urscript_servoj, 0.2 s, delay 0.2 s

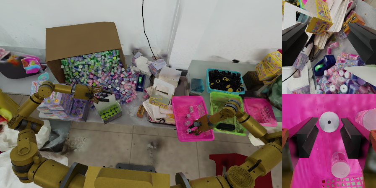R joints -24 18 30 -109 93 89 -39, 358 -386 133, 1 24 -97, 100 0 1, 31. L joints 30 37 -48 -93 -107 61 100, 489 210 295, 16 -87 -46, -53 32 -78, 54. Camera -6 -38 1243, 49 3 -87, 9 -100 2
servoj([-0.4159, 0.3221, 0.5273, -1.9010, 1.6224, 1.5569, -0.6822]) # right
rq_move(168) # right
servoj([0.5263, 0.6491, -0.8306, -1.6245, -1.8673, 1.0721, 1.7368]) # left
rq_move(102) # left

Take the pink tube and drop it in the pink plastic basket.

servoj([-0.4037, 0.3217, 0.5308, -1.9050, 1.6300, 1.5684, -0.6748]) # right
rq_move(160) # right
rq_move(99) # left
